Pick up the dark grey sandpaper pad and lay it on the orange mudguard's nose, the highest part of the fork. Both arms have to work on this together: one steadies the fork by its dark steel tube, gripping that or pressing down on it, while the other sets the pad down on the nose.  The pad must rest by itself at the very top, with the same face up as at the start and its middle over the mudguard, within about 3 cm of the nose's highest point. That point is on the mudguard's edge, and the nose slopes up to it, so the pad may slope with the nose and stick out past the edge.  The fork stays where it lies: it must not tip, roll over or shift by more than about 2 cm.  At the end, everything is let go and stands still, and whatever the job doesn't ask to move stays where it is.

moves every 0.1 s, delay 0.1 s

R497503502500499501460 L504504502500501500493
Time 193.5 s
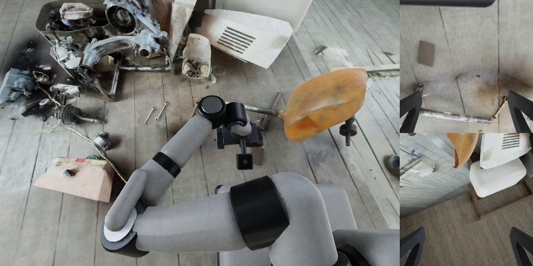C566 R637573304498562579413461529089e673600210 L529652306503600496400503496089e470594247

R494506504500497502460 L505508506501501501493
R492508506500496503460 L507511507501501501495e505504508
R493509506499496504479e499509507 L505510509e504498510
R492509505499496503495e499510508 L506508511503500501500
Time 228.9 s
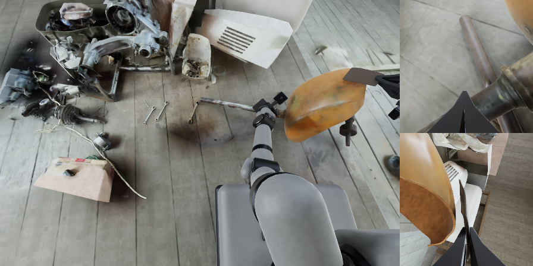C566 R640623354430526567470405506004e682579247 L582705379542565563566526429000e541626276

R501506499 L496515488496500501500
R502505499 L496515488496500501500
R501503499 L496515488496500501500
R500503499 L496515488496500501500
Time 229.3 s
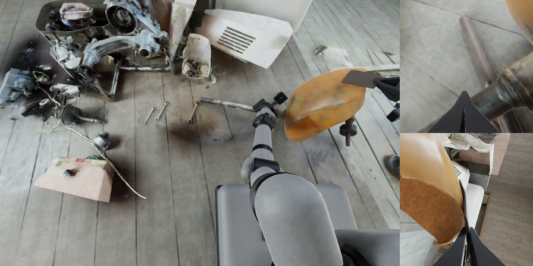C566 R640625353430526567470405506004e681580247 L582705379542565563566526429000e541626276

R500503499 L496514488496500501500
R501505499 L496515488496500501500
R501504499 L494515489496500501500
R502507498 L495515488496500501500
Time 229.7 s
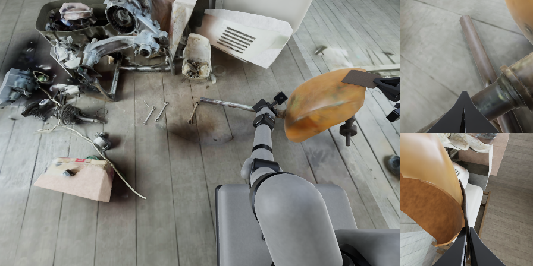C566 R640625354430525567470405505004e681582247 L582705379541565563566526430000e541626276

R502506499 L497515488496500501500
R500500500 L496515488496500501500
L496515488496500501500
L496515488496500501500
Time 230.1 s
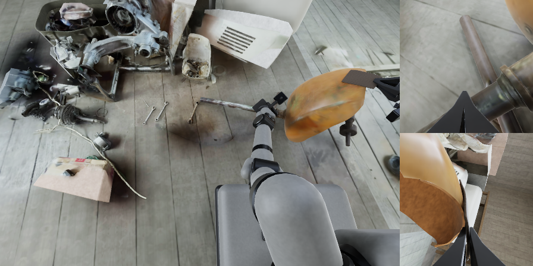C566 R640625354430525567471404505004e681583247 L582705379541565563566526430000e541626276

L495515489496500501500
L495515488496500501500
L497514488497500501500
L496514489497500501500
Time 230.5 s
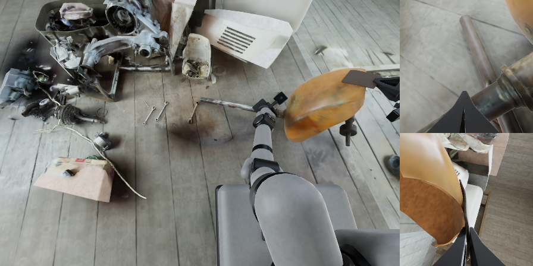C566 R640625354430525567471405505004e681583247 L582705379541565563566526430000e541626276

L494514489496500501500
L495514489496500501500
R501501500501500500527 L494514490496500501500
R500501500501500500527 L494514490496500501500
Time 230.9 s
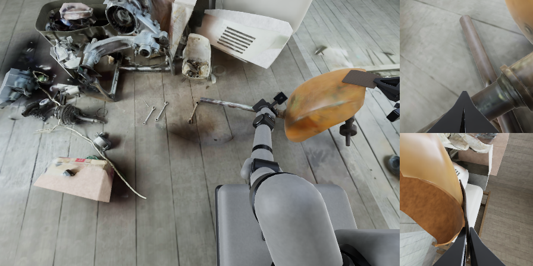C566 R640625354430525567471405506012e681583246 L582705379541565563566527430000e541627276

R499500500501499500517 L496514489496500501500
L497514489496500501500
L496514489496500501500
R499498501 L496514489496500501500
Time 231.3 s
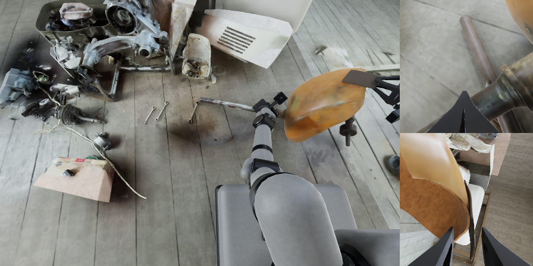C566 R641626353430526567470405506029e681583246 L582705379541565563566527430000e541627276

R499498501 L496514489496500501500
R503497496 L496514489496500501500
R508497492 L496514489496500501500
R509495491 L496514489496500501500
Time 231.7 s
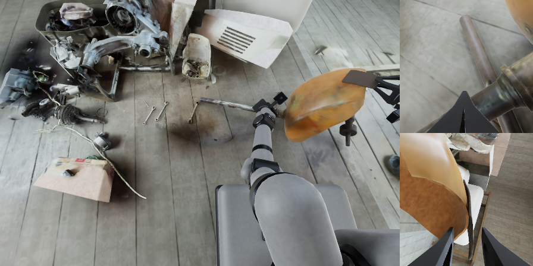C566 R642626352430525566471405505029e681584245 L582705379541565563566527430000e541626276

R507496491 L497510493496500501500
R506494493e504497492 L498505497496500501500
R506494493e504497493 L500502500496500501500
R503491494 L502498502
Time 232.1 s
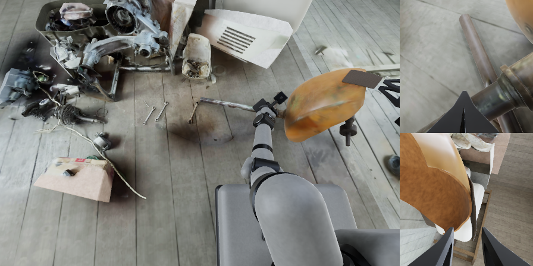C566 R646626349431527567470405507029e682585241 L582705379541567562566526429000e541626277

R502489495 L502496504
R502495494 L503493506500501500515
R502496493 L503492507500501500515
R503495494 L505490507500501500512
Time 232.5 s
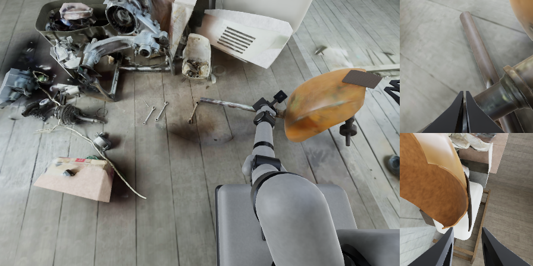C566 R648623347430526567471405506029e682586238 L581704380540568561566525429013e542624278

R502495495 L506490507
R502496496 L505490508
R503497496 L505490508
R501497497e500510494 L505491507
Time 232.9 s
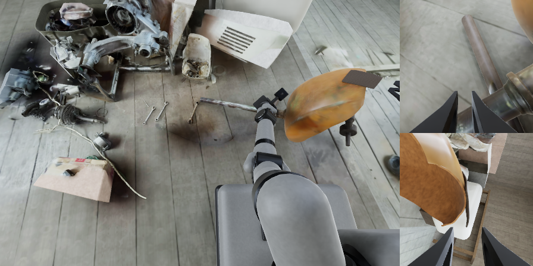C566 R649622345430525567471404505029e682589236 L582703382540569560566524429014e542623280

R500497497e499511494 L504491505501501499516
R497490499 L503490503501501499516
R499489500 L502490503501500499509
R499495499 L501494501
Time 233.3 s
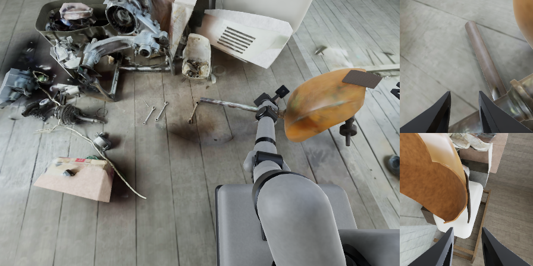C566 R651621345430525567470405505029e682592234 L583699383540568561566525429029e542623279

R500498498 L501496499
R500498498e498511496 L502493500
R500498497e497513496 L502492501
R500496498 L502493501
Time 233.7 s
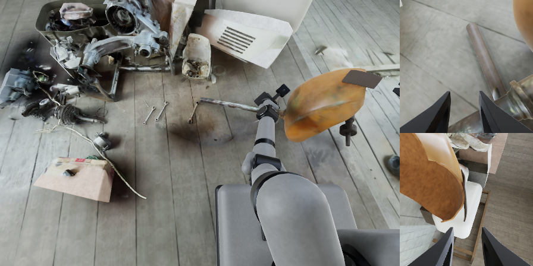C566 R651621344430526567471405506029e682593234 L582698383540568561566525429029e541625278

R500495498 L502494500
R500497498 L502493500
R500498498 L502493501
R499499498e497510498 L502495500
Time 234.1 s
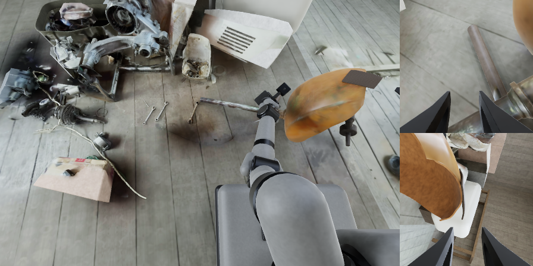C566 R652619344430526567470405505029e681596233 L582696383539568561566525429029e540626277

R498499498e497510498 L503497500
R498499500 L503498500
L503498500
L503496501
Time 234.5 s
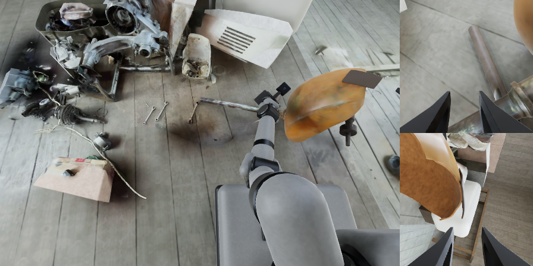C566 R652619344430525567471404505029e681597232 L582696383539568561566525429029e540626277

L503497501
L503498500
L503497500
L503497501
L503498500
L503497501
L503496501
L503497501
L503498500
L503497501
L503496501
L503497501
L503497500
L503497501
L503498501
L503497501
L503497501
L503496501
L504496501
L503496501
L503497501
L503497501
L503497501
L503496501
L503496501
L503497501
L502498501
L502498501
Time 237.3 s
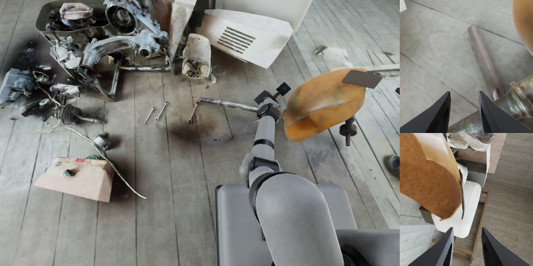C566 R652619344430525567470405505029e681597232 L582696383540569561566525429029e540626277

L502497501
L502497501
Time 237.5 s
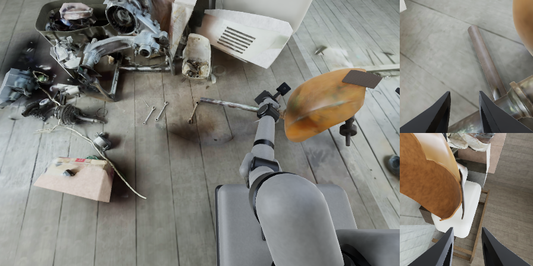C566 R652619344430525567470405505029e681597232 L582696383540569561566525429029e540626277

done
